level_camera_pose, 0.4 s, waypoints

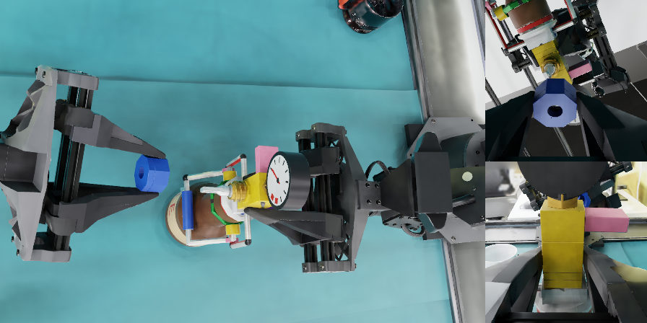R 210 484 93, -99 -10 -3, -3 1 100, 25. L 98 470 103, 98 20 5, 4 -42 91, 29. Camera 696, 36 90 23, 93 -37 0
R552621273401490497497501600025 L525618276598520505504458591029

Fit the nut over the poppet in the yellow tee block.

R552621273401490497497501600000 L529619273599515502502476597000
